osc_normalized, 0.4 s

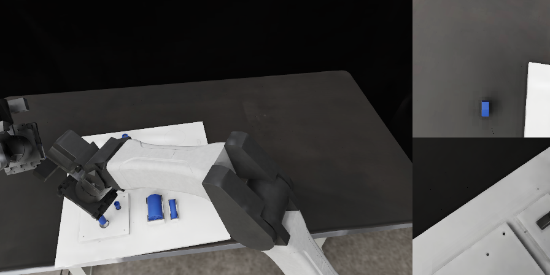R 289 190 62, 30 46 -84, 84 -55 -1, 13. L 429 345 84, 69 15 -71, 21 -98 0, 34. Camera -117 0 707, 68 -9 -73, -14 -99 -1

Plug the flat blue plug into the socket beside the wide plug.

[-0.014, -0.041, -0.091, -0.010, -0.005, -0.017, 1.00, 0.000, 0.000, 0.000, 0.000, 0.000, 0.000, 0.08]
